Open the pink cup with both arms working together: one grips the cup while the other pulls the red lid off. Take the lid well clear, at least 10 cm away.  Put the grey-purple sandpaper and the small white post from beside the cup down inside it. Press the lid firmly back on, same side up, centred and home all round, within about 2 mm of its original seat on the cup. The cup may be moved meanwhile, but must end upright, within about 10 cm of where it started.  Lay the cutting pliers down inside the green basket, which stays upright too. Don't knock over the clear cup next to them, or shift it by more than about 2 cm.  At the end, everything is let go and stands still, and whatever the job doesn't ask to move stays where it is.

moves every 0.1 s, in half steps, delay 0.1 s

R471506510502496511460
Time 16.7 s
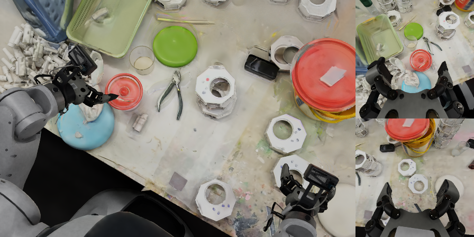C579 R588739260537556574589502454121e526736154 L453737324560559553565501424121e392724219

R444512521505494521460
R436512524504494524460
R435514525504492524460
R430516526505492525460
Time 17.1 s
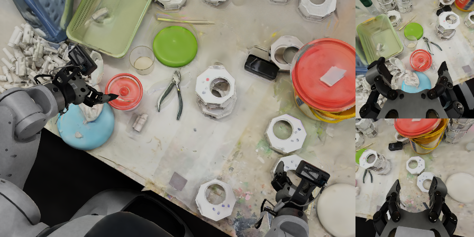C579 R578741264526559577590514458071e523737156 L453737324560559553565501424121e392724219

R435518522504494524466
R435520522504492524482
R432520524504492527493
R435520522502494525500
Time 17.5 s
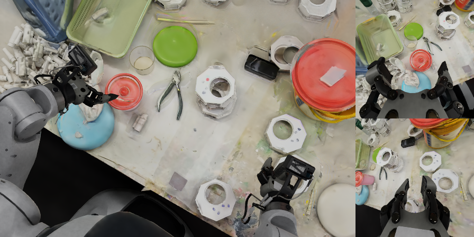C579 R565744269512559580588531463031e518737158 L453737324560559553565501424121e392724219

R434518523505494525500
R429520524505492525500e482498502
R435520522504492524500e485498503
R437520521504492524500
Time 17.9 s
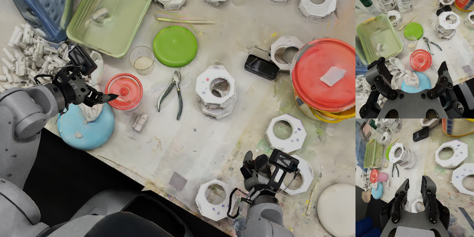C579 R552748274498557582583547469031e514737160 L453737324560559553565501424121e392724219

R434520523504492527500
R435518522502492525500
R434518523504492524500
R430518526505492525500
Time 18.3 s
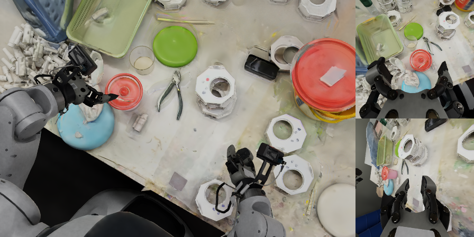C579 R540751278484553583575561475031e510736162 L453737324560559553565501424121e392724219

R434520523504494524500
R435518522504494524500
R431518523504492527500e495498503
R435518522502492525500e502500503
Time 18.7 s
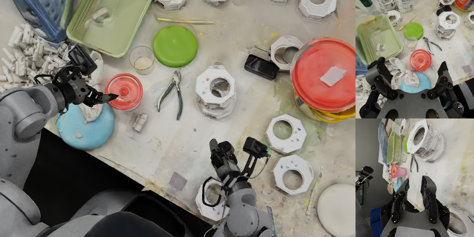C579 R527754283471546584564574481031e505735164 L453737324560559553565501424121e392724219

R438520523503492522500
R436518527504492524500
R438516526504492524500
R438514526504494524500e507502510
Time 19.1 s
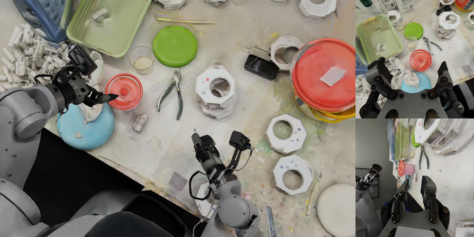C579 R514758288459538583551585486031e504735165 L453737324560559553565501424121e392724219

R434516528505494525500e511502509
R437520521503490522500
R438520523503492522500
R434514528504492524500
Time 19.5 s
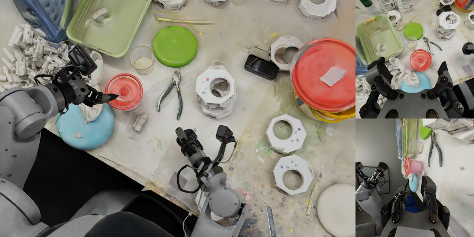C579 R501761292450528582536593491031e505735168 L453737324560559553565501424121e392724219

R436514527504492524500e513500523
R440512529504494524500e521502527
R439520524505492521500
R443518522505492521500
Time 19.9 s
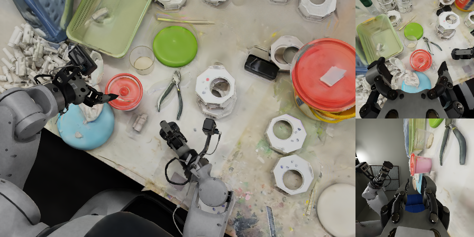C579 R489764298442516580520598496031e506735173 L453737324560559553565501424121e392724219

R464508518502496513500
R474504518502496511500e521500520
R474502518503496512500e526500521
R473510514501496509500
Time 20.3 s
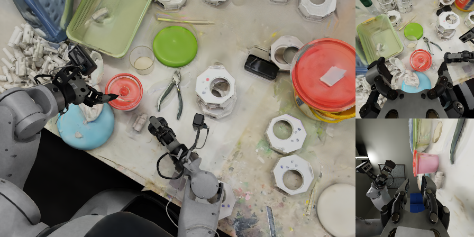C579 R481765301438507578509600499031e507734179 L453737324560559553565501424121e392724219

R478508510500496507500
R481502511502498506500
R485500510502498506500e519500514
R487500509502498506500e523500513
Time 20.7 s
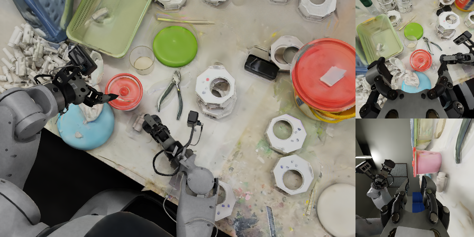C579 R477766303436503577503600499031e509733183 L453737324560559553565501424121e392724219

R487506506
R487506506499498503500
R490502507
R493498504
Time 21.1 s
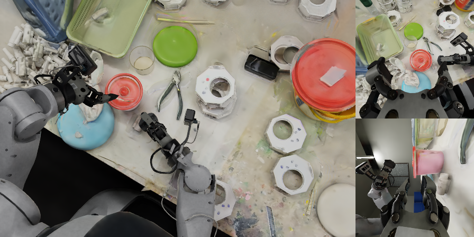C579 R474767305435501576501600499031e511733185 L453737324560559553565501424121e392724219

R499496503e512500504
Re511500502
hold
hold
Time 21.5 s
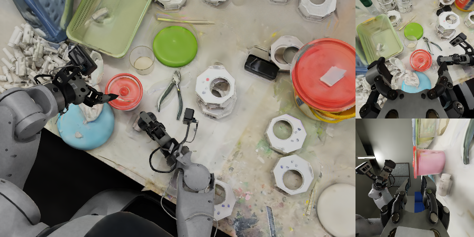C579 R474767305435500576500600500031e512733186 L453737324560559553565501424121e392724219

hold
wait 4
R492500513
R485500520501500502500
R479496522
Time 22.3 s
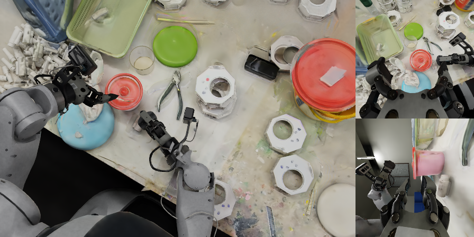C579 R473767306436501576500600500031e513733187 L453737324560559553565501424121e392724219

R484498518
R487498516e513494520
R487498513e517494518
R488502508
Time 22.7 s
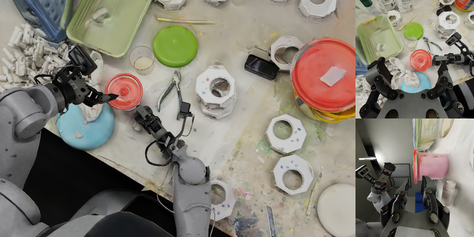C579 R470767310436499577499600500031e513731192 L453737324560559553565501424121e392724219

R490502510
R491498511
R493496507
R495498503
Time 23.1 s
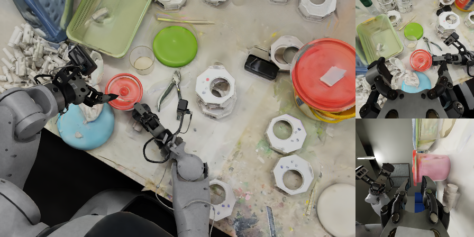C579 R469767312435500576500600500031e514730194 L453737324560559553565501424121e392724219

hold
hold
hold
hold
R499500498500500500470
